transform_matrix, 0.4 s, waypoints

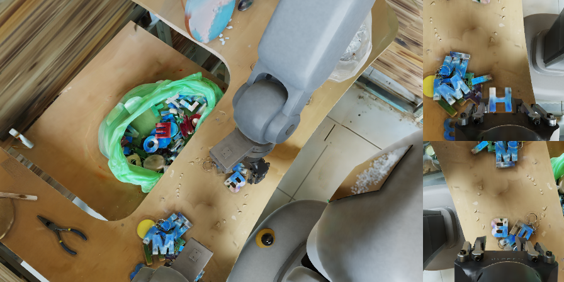R 275 6 81, 1 8 -100, 99 -16 0, 50. L 220 236 47, 2 -17 -99, -100 -10 0, 38. Camera 173 226 949, 21 -25 -94, -76 -65 0
right matrix: 0.157 0.988 0.009 0.275 0.985 -0.157 0.075 0.006 0.076 -0.003 -0.997 0.081; gripper: 0.050
left matrix: 0.094 -0.995 0.021 0.220 -0.981 -0.096 -0.170 0.236 0.172 -0.004 -0.985 0.047; gripper: 0.038

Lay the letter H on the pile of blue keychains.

right matrix: 0.155 0.988 0.016 0.276 0.986 -0.155 0.067 0.018 0.069 0.005 -0.998 0.079; gripper: 0.051
left matrix: 0.096 -0.995 0.019 0.223 -0.980 -0.098 -0.171 0.236 0.172 -0.003 -0.985 0.015; gripper: 0.050
